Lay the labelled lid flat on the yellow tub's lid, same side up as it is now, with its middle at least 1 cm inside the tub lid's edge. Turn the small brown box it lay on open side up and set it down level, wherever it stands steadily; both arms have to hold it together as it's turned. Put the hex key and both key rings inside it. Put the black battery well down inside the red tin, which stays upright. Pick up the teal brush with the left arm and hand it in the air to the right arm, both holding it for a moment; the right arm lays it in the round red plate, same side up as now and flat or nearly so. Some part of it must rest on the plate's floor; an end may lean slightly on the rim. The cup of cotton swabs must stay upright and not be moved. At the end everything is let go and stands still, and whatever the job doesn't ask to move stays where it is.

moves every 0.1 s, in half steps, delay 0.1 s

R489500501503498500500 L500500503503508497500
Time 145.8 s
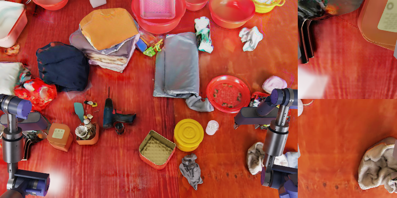C562 R608786362497600504600503503090e618772303 L370786355499600500600501506090e367773298

R483494504506496500500 L499500507505514494500
R458492505513490501500 L498500509508526491500
R434490507518484501500 L498500511512538487500
R410490507516480501500 L499500513512542484500
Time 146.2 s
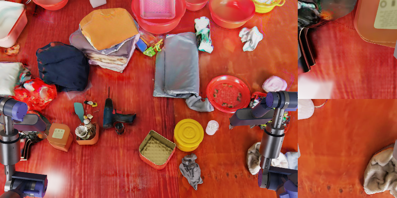C562 R598785363496599511599503511090e614774302 L370787356507600505599494485090e363773296

R394488506513476501500e465502506 L499502513512542484500
R389488509513476501500e465500509 L498500514515542484500
R390490508513478501500 L496500513513542482500
R387490508514482502500 L498500511512542484500
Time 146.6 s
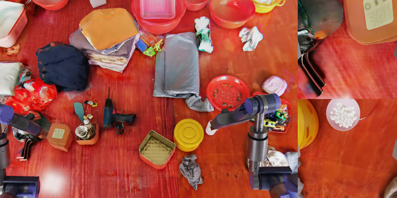C562 R574784364492598518596502529090e605775301 L371787359522597510587485452090e356773291

R387492508517484502500 L499500513513542485500
R389492509520484505500 L499500513513542482500
R390494511520486508500 L498502511512542484500
R387496508516486506500 L496500513512542484500
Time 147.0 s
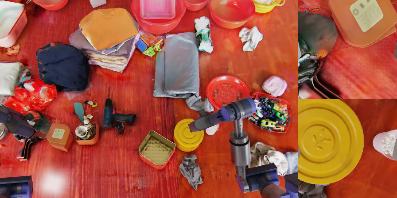C562 R549783365485594530591501541090e593776299 L371787361537592509564482425090e350772290

R391496506510486504500e458494505 L496500513512542484500
R391494509506488503500e455488513 L498500511512542484500
R389494509506488503500 L499498513513542482500
R389494509506488503500 L499498513513542482500
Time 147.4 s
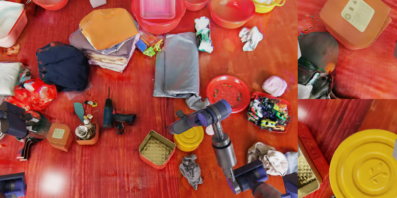C562 R525784366480592533587502550090e583774299 L371788362551586503533484407090e345769291

R389494509506488503500 L498500514513542485500
R387494511506486503500 L498498514513542485500
R389496509504486501500 L499498513512542484500
R389502509504488501500 L498498511512542484500
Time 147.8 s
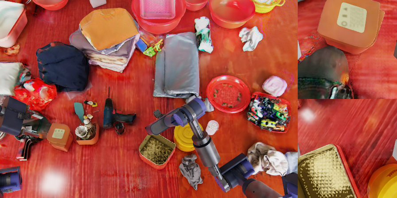C562 R500784367475591533581501559090e571770301 L371788365561579493498492400090e342765296

R389504509504488501500 L496498513512540484500
R393508511503486500487e465468533 L498498511508528488500
R390512511501486501487e466464540 L498498509505518494500
R404514513501488501488 L499498504503510497500
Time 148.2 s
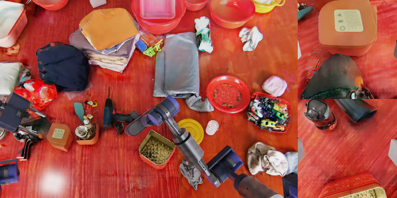C562 R476787368471590531574501567078e560764304 L371788366564575483475500403090e340761301

R416514510503488500492 L499498504
R444506508503492500495 L499498504
R469500507e497480530 L497498503
R488498508e508488529
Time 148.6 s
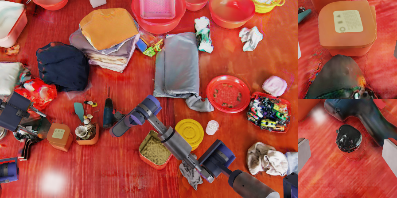C562 R461790367468590529570501572068e555759307 L371788366565574482474500404090e340760302

R502496510
R505496510
R505496510
R506494508
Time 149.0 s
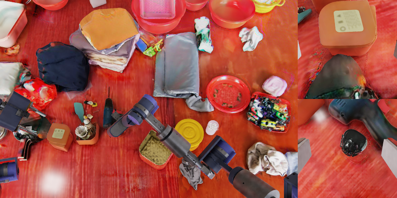C562 R461790368469590530570501572068e555758310 L371788367565574482474500404090e340760302

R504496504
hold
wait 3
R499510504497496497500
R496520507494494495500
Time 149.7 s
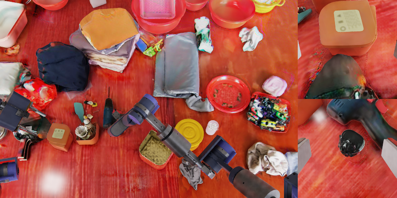C562 R461790369469591529569500572068e555757311 L371788367565574482474500404090e340760302

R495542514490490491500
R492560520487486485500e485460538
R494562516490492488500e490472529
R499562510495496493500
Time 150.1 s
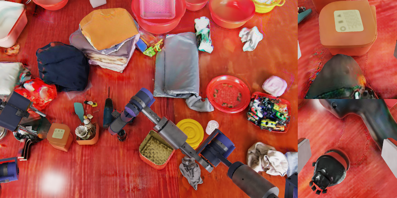C562 R461801373475595520564501576068e553753315 L371788367565574482474500404090e340760302

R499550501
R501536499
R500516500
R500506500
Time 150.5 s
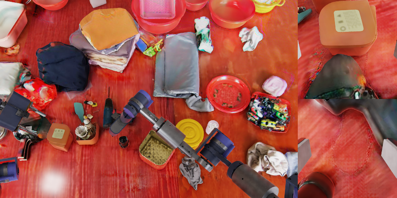C562 R461809373476595519563501577068e553753315 L371788367565574482474500404090e340760302

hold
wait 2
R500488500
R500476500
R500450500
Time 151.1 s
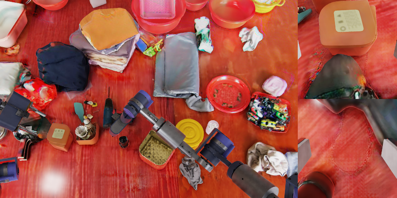C562 R461807373476595519563500578068e553752316 L371788367565574482474500404090e340760302

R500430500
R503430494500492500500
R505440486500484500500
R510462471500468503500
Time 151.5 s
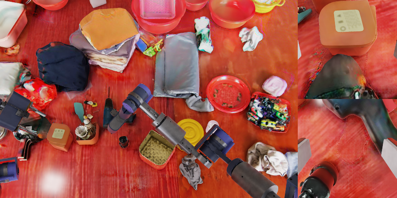C562 R461795371475595518559500580068e553750318 L371788367565574482474500404090e340760302

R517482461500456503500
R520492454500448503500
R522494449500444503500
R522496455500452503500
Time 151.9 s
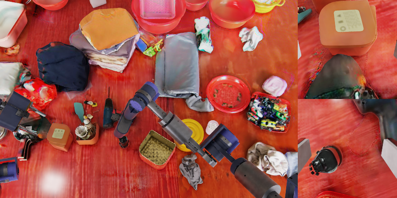C562 R464789361467594507523501597068e559753320 L371788367565574482474500404090e340760302

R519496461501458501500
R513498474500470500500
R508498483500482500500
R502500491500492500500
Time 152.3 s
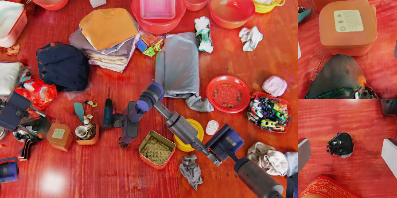C562 R467789355466594499499501600068e563754321 L371788367565574482474500404090e340760302

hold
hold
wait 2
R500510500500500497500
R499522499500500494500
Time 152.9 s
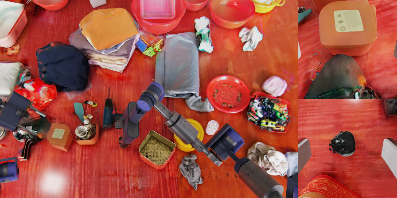C562 R467790355467594499499501600068e562754321 L371788367565574482474500404090e340760302

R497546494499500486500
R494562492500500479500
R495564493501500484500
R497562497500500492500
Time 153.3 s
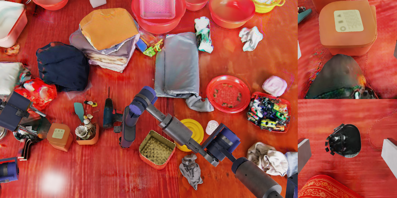C562 R466801354477597499499501600068e559753320 L371788367565574482474500404090e340760302

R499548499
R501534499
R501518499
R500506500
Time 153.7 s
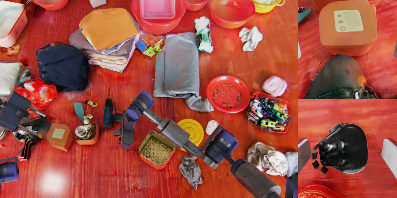C562 R467809354479598499499501600068e559754318 L371788367565574482474500404090e340760302

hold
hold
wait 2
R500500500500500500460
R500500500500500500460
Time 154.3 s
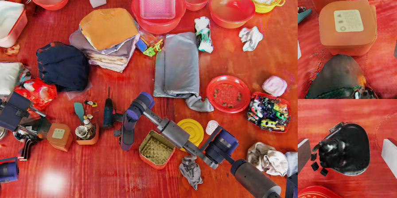C562 R467809354479598498499501600050e559754318 L371788367565574482474500404090e340760302

R500500500500500500470
R500500500500500500479
R500500500500500500479
R500500500500500500479
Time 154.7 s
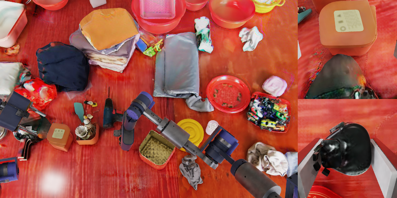C562 R467809354479598498499501600041e558754318 L371788367565574482474500404090e340760302

R500488500
R500476500
R500450500 L501508501502500507500
R500426500 L501516501505500513500
R500408500 L501534501507500525500
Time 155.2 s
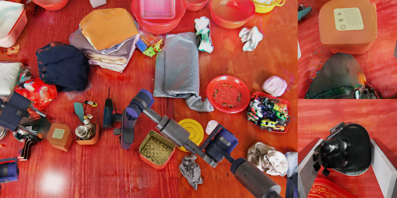C562 R467800354480598499499501600041e558752320 L371789367561577483474500404090e340761301

R504400498 L501548501510500536500
R525418493 L506550500509502532500
R543442488 L511546497505502524500
R574472478 L518536492502500513500
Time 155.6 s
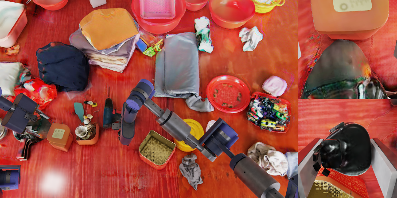C562 R471782352479598499498501600041e559749323 L372799367542590488473500404090e342763298

R594490472 L522530490
R605500468 L521518492
R608500468e568552476 L518510492
R596502471e558544475 L517504494
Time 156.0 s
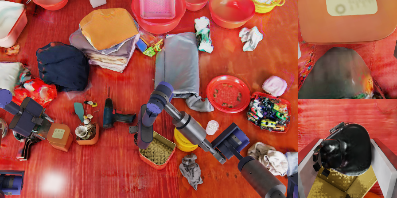C562 R492780345479598499498501600041e571757322 L376803365541590488473500404090e344766295

R582502475 L515502492
R557500482 L515502492
R536500490 L515502495
R515500495 L510500498
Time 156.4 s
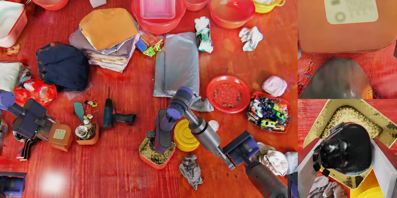C562 R505781341479598499498501600041e579763319 L379804364541590488473500404090e345767294

R504502498
hold
hold
L497500500500500500495
L500500500500500500495
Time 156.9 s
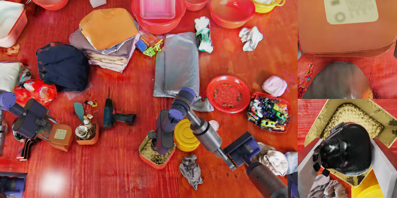C562 R506781341479598498498501600041e580763319 L380804364541590488473500404089e346767294

L500500500500500500492
L500500500500500500495
L500500500500500500495
L500492500500500500506
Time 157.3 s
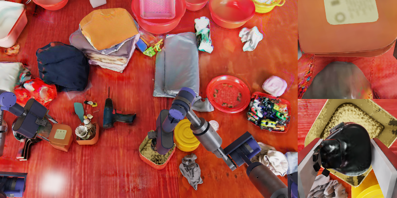C562 R506781341479598498498501600041e580763319 L380804364541590488473500404089e346767295

L500482500
L500466500
L500452500
L500460503
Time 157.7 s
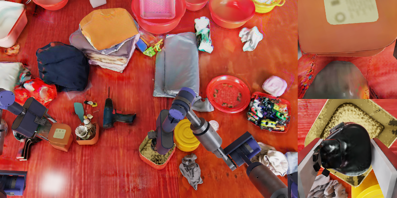C562 R506781341479598498498501600041e580763319 L380797364541591488473499404089e346766296

L500474503
L500488500
L500496500
hold
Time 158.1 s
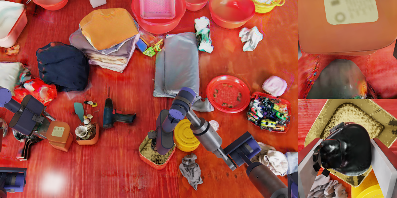C562 R506781341479598498498501600041e580763319 L380794364541591488473499404089e346765298

hold
R500510500500500500506
R499522501
R500544503
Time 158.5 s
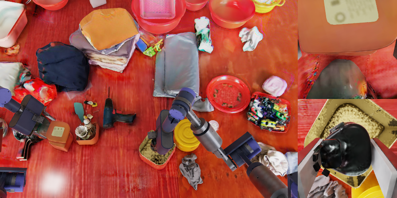C562 R505783341479598498499501600041e582764317 L380794364541591488473499404089e346765298

R500560503
R500568503
R500568503
R500560503
